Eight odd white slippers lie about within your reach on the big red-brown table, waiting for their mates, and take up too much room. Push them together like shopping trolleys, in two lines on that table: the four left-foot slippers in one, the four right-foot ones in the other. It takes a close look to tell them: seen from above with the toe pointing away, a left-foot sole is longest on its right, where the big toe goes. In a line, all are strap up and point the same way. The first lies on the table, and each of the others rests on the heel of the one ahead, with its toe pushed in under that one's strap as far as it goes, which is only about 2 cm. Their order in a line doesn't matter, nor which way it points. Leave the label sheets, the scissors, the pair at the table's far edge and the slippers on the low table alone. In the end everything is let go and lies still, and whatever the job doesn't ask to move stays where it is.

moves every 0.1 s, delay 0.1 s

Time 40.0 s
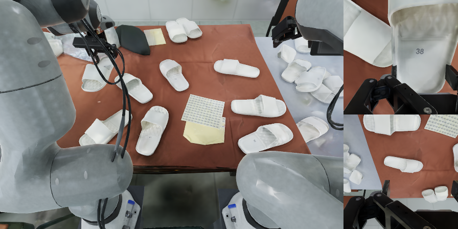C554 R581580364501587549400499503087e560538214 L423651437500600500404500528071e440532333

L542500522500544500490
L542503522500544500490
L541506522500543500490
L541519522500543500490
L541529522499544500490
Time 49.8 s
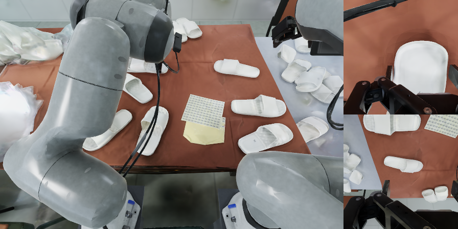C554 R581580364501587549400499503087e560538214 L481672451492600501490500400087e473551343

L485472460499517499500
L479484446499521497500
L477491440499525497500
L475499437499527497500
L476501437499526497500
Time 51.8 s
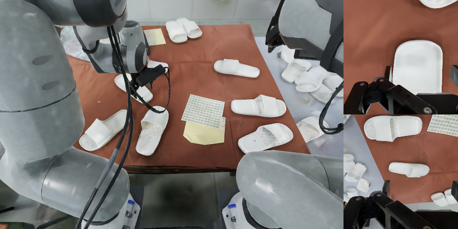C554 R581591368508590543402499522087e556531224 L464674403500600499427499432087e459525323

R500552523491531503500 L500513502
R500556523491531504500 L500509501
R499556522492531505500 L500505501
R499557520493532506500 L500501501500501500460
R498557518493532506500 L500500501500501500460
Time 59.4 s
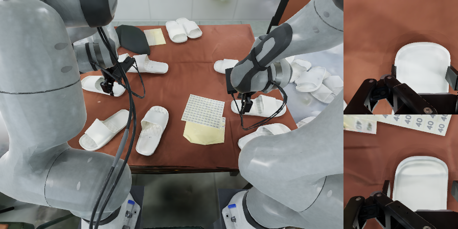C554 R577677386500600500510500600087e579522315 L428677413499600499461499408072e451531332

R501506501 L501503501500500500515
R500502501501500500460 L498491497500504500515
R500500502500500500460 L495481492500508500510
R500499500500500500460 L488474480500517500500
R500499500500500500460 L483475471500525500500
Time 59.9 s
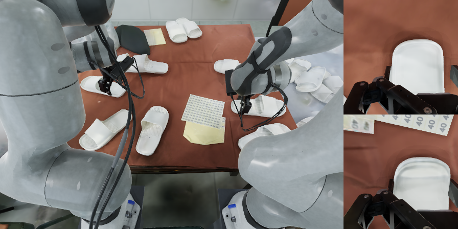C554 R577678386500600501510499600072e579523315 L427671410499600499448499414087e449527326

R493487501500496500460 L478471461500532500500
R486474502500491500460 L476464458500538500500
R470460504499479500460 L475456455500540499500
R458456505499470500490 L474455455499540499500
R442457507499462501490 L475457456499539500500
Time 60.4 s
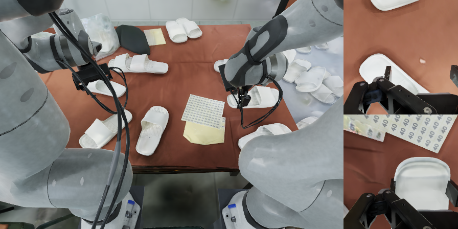C554 R566665388501600501480499598071e572518308 L414652389499600500405499468087e443515302

R435458509499455500490 L476459456500539500500
R431471510499453501490 L479465461500534500500
R432484511499453501490 L481470466500529499500
R435497511500453501490 L489479479499519500500
R434500513500453500490 L493485487499511500500
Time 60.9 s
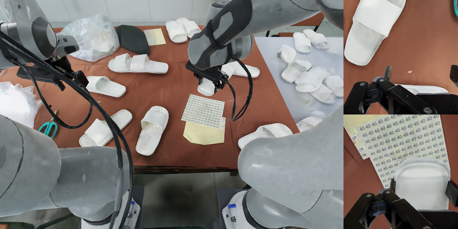C554 R534652392500600501416499554071e562515302 L404635372500600500402500522087e442511277

R432500512500453500490 L498494495499505501500
R433499513499453500490 L499498498
R434503514500453500490
R433506514500453500490
R431516513499453501490
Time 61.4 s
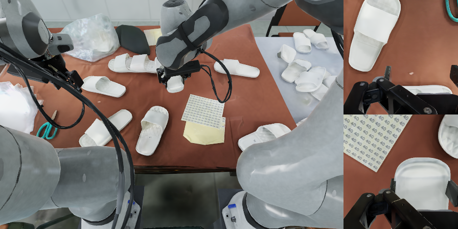C554 R494653397499600502409500458071e560526321 L403633370499600500404500529087e442511272

R433523514499453500490
R442528514500460500490
R451528512500466500490
R469521509500478500490
R481517507500487500490
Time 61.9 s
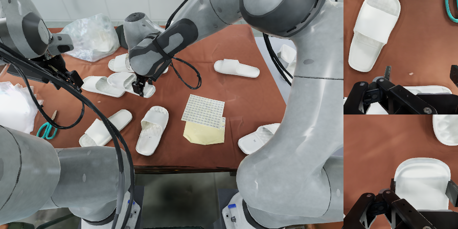C554 R465667401498600500457499410071e553542339 L403633370499600499404499529087e442511272

R494508504500494500490
R498501502
R501498502
R500498501
hold
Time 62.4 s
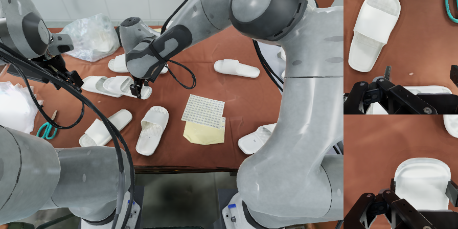C554 R464669402498600500462499408071e551546342 L403633370499600499404499529087e442511272

hold
hold
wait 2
R497506500501500501490
R494513501501501503490
R490517503
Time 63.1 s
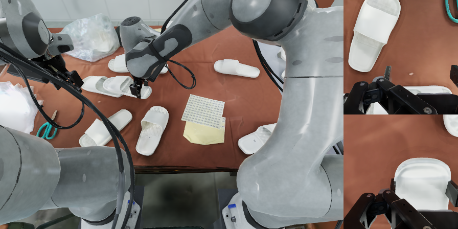C554 R462670402496600500461499408071e550548342 L403633370499600499404499529087e442511272

R490515505
R487508507
R485505506
R484503507
R483502508
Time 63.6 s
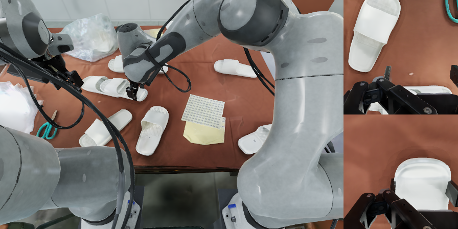C554 R456675404495600501461499408071e546553344 L403633370499600499404499529087e442511272

R485501507
R487501506
R492502504
R495503503
R496504502501500501490
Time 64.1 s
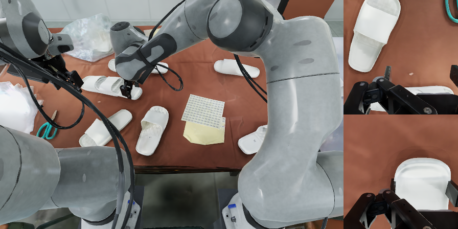C554 R450675407495600501461499408071e542557345 L403633370499600499404499529087e442511272

R496504502
R497504502
R498503502
R498502502501500501517
R498502501500500501517
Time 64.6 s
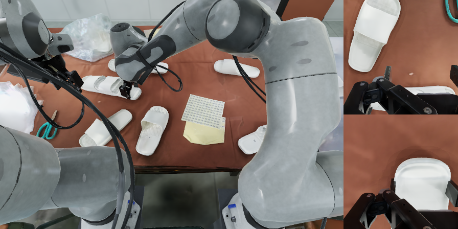C554 R449676407494600501461499408071e542556345 L403633370499600499404499529087e442511272

R505489502500500500517 L505504500
R511476503500500500512 L510507501499500500500
R528465506 L524513502496500501500
R541466506 L533516502493500502500
R555478510499499499500 L545521497491500503500
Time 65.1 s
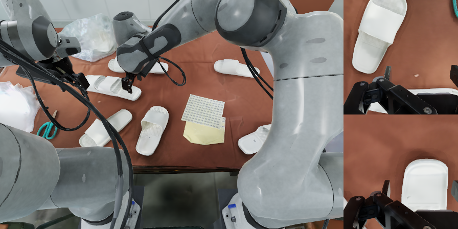C554 R459664411494600502461499408087e548549342 L412637370498600494404500529087e443511276

R560486512 L550523492490500503500
R561495512 L554524485490500503500
R561498512500499500500 L555525481490500503500
R561500512 L556524473490500503500
R560500513 L556524467490499503500
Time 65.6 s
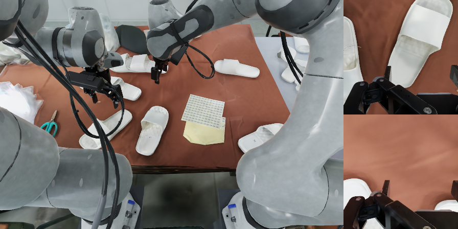C554 R491660418495600501462499407087e564540338 L440650361492597476405500530087e447511284

R561500513500499499500 L558522460490499503500
R561501513 L558520455490500503500
R559501513 L551517457491500503500
R560501513500499500500 L545516460493500502500
R562501513 L529515473495499501500
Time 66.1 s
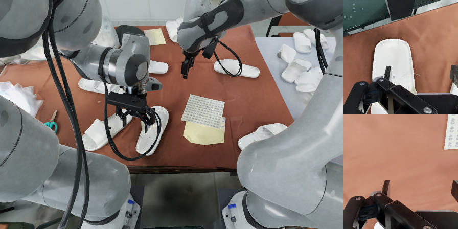C554 R521659426496600501463499407087e574537334 L465660342487591461405499530087e452511289

R560500514499499499500 L519515482
R560500514 L507509494
R559500515 L503503498
R560501515500499500500 L502499501
R561502515
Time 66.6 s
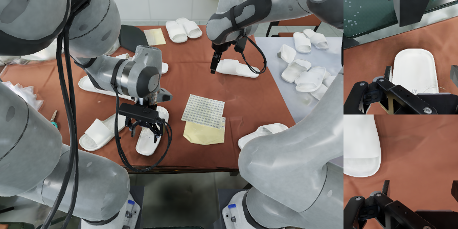C554 R557659434498600500464499407087e585538332 L472665336487590459404499529087e455512292

R560501515500499499500
R560501515
R560503516499499499500
R561504516
R552509515
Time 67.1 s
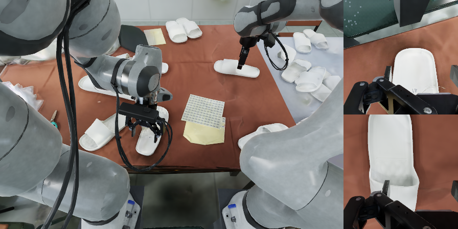C554 R590660443499600500466499406087e594544334 L472664336487590459404499529087e455512292

R544513512500499499500
R527516508
R518516506
R506509503
R502503502
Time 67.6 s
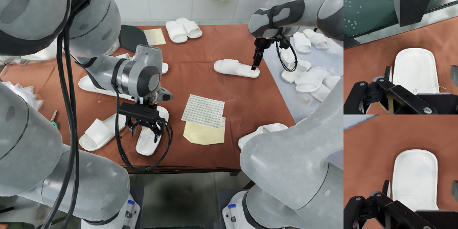C554 R604666446499600499466499406087e599551337 L472664336487590458404499529087e455512292

hold
hold
hold
hold
hold
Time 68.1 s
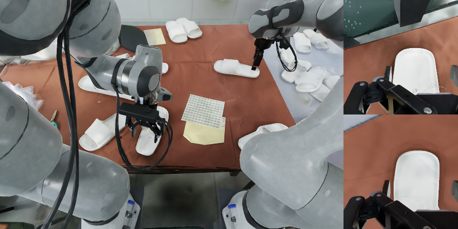C554 R604666446500600499466499406087e598552337 L472664336487590458404499529087e455512294

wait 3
L500509500
L500518500
L500525500
L500524501
L499517501
L499514501
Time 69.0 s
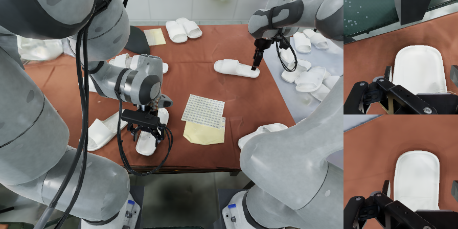C554 R604666446500600500466500406087e598552337 L472675335487590458404500529087e458515302

L499508501
L499505502
L499501502500500500460
L499500501500500500460
L499499500500500500460
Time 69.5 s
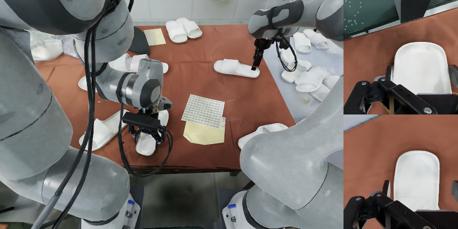C554 R604666446500600500466500406087e598552337 L472677335487590458404500529076e459516305

L499498500500500500460
L500487505500496500460
L501476510500492500460
L505470526501483500460
L507473535501475500490
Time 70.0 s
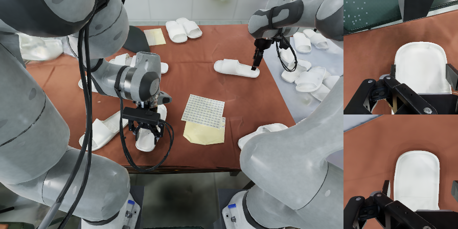C554 R604666446500600500466500406087e598552337 L473671339491590457402500519074e457515303

L510484548501467500490
L512491555502462500490
L514498559502461501490
L514501557502460501490
L514500557502460501490
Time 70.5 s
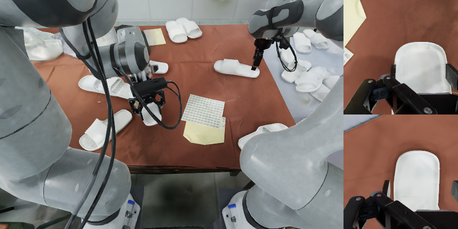C554 R604666446500600500466500406087e598552337 L478664366517592464411499454073e455517308

L513500558502460501490
L511500551501466501490
L510501543501472501490
L507502527501481501490
L505502517501489501490
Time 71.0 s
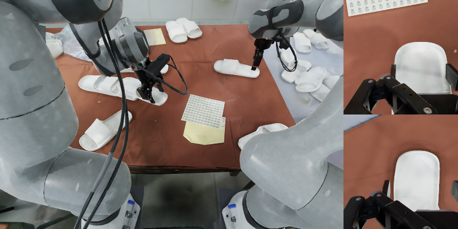C554 R604666446500600500466500406087e598552337 L484665393533593484458499409073e456521318

L502501507500495500490
L500500504
hold
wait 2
R501509500 L497505500
R501518500 L495511500500501501490
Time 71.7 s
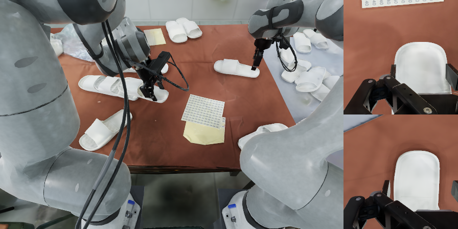C554 R604667446500600499466499406087e599553338 L484666394534593485462499408073e457523320

R500525501 L491515502
R500524502 L491513505
R500517502 L487507507
R501513502 L486504507
R501508501 L485501506
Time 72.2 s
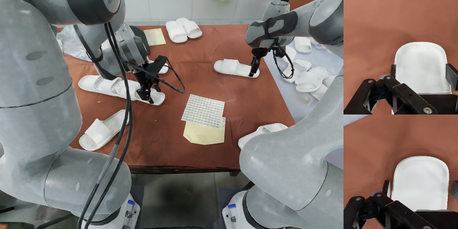C554 R604678446500600499466500406087e599557340 L478672396533593485461499408073e456525324

R500505501 L485500506
R500501501500500500460 L486500505
R500499501500500500460 L488500505
R501498501500500500460 L492503503501500502490
R500498500499500500460 L493504503501500503490
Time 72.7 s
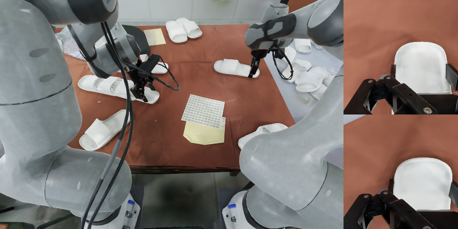C554 R604679446500600500466500406073e599558340 L472672399532593485461499408073e454526326

R500499500499500500460 L495506502501500504490
R500499500500500500460 L495507501501500504490
R500499501500500500460 L496505501501500503490
L496503501
L497501501500500501514
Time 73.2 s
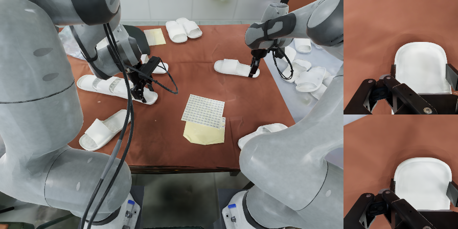C554 R604678446500600499466499406072e599558340 L470674399528595487461499408073e455527326

L497501501500500501514
L498501500500500501514
L499500500500499500508
hold
hold
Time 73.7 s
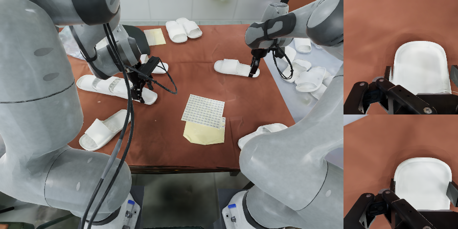C554 R604678446500600499466499406072e599557340 L470674399528595487461498408087e455526326

R494489497 L496488498501504501500
R488478493 L492475495501509502500
R472471484500500501490 L483463488501518503500
R461473477501501502490 L475462482502526504500
R448485469 L466470478503535504500
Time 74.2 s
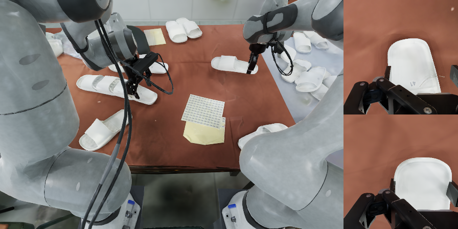C554 R593668442499600499466499406071e595548336 L463662396520596483439499421087e453521317

R442492465501501502490 L463476475505541504500
R437498463501501502490 L460482474506541504500
R439499465501501502490 L461484473507541503500
R440500465501502502490 L462479474507542502500
R439500465501502502490 L461473475507542501500
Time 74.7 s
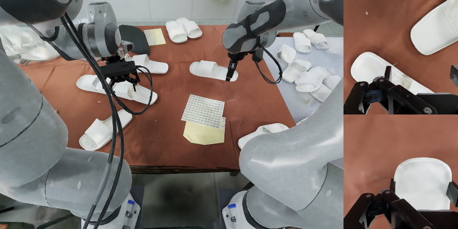C554 R562666423495600500465498406071e585534328 L444651383501599486401499489087e448514297

R440499466502501502490 L461468475507541499500
R440499466501501502490 L461469474507541498500
R440499466501501502490 L467474477506536497500
R440500466501501502490 L473477480504530497500
R440500465502501502490 L483484487502520498500
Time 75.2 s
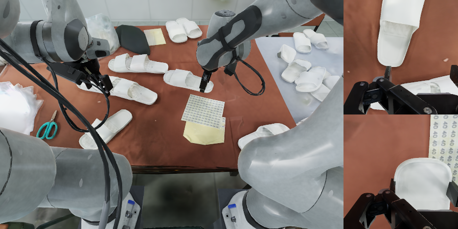C554 R529666405492600501464498407071e574527323 L426636372498600499418499557087e443511272

R440500465501502502490 L489487493501512499500
R448500470 L497495497501506499500
R456501476501501501490 L499499498
R474505486
R484509490
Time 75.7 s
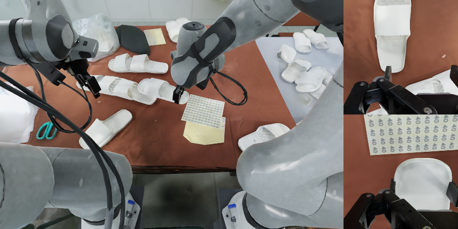C554 R504667390489599503462498407071e564524321 L423633370499600500424499565087e441512265

R495506497
R498502500
hold
hold
hold
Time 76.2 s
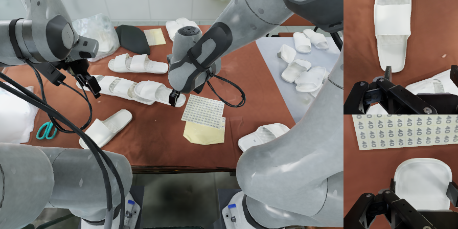C554 R503668390489599503462499408071e563525322 L423633370500600501424499565087e441512265

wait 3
R498506501501500502490
R495512502501501503490
R492516503
R490515504
R486508507
R485506506
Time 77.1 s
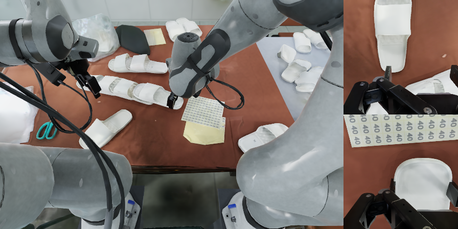C554 R499674391486599504461498408071e562529327 L423633370500600501424499565087e441512265

R488503506
R491502505
R491501505
R489501505
R491502504
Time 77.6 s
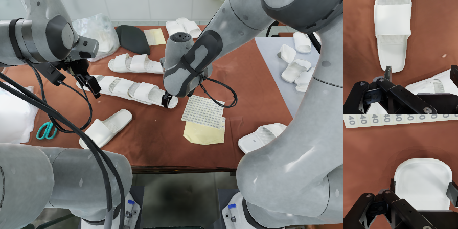C554 R493674393486599504461498408071e559531329 L423633370500600501424499565087e441512265

R495503503
R496505502501500501490
R495505502501500502490
R495506502501500503490
R496505502
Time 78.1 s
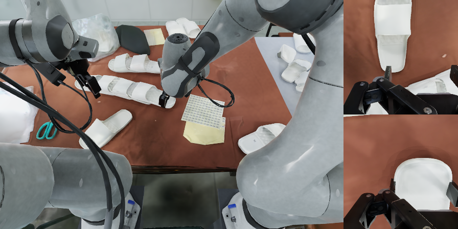C554 R491676394485599505461499408071e559532331 L423633370500600501424499565087e441512266

R497504502501499502490 L503507501
R497503502 L506515501
R497503501 L513528501
R498502501 L519535502
R497501501500500500516 L527543502
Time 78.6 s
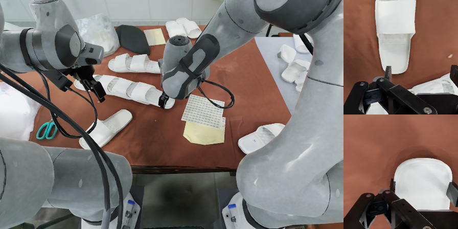C554 R490677394483598506462499408071e559533331 L428642370500600500424500565087e442511273

R497501501500500500516 L530548503
R502490499499504499516 L527545503
R508478498499508498511 L522539503
R522471491497517496500 L514527503
R531473484496525494500 L510521502
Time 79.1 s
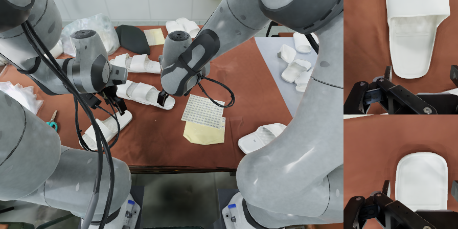C554 R494669394486599506448498414087e559528325 L441663370500600500424499565087e445512292

R541484478494532493500 L504510501
R546490476492537492500 L501503501
R549498473491538494500
R548500472490539495500
R549501468490539497500
